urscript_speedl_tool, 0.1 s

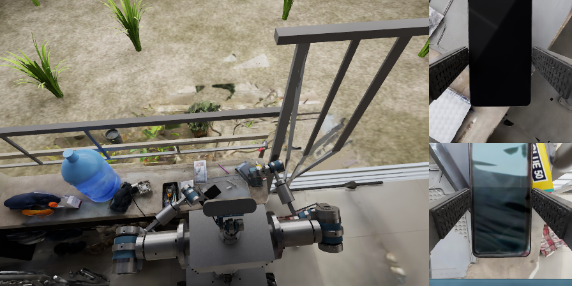R 267 1535 677, -2 95 30, 100 -1 9, 73. L -81 1543 532, 27 94 20, 62 -1 -78, 76. Camera 1602, -2 85 53, 100 2 0

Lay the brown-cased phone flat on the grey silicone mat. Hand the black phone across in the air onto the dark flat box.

speedl(in_tool([0.000, 0.000, 0.000, 0.00, 0.00, 0.00]), a=5) # right
rq_move(168) # right
speedl(in_tool([-0.014, -0.012, -0.003, 0.03, -0.02, 0.00]), a=5) # left
rq_move(157) # left
